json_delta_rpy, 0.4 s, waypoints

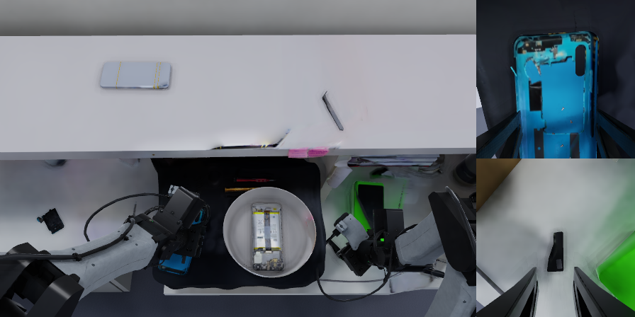R 269 -263 -108, 31 28 -91, 66 -76 -1, 36. L 273 148 9, 34 -8 -94, -22 -98 0, 70. Camera 5 42 856, 49 -3 -87, -1 -100 3

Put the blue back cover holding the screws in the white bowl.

{"right": {"position": {"x": 0.8, "y": 0.0, "z": 0.3}, "rotation": {"roll": -0.2, "pitch": 0.0, "yaw": -0.1}, "grip": 0.37}, "left": {"position": {"x": 10.0, "y": -5.1, "z": 20.0}, "rotation": {"roll": 0.3, "pitch": 0.9, "yaw": -0.2}, "grip": 0.30}}
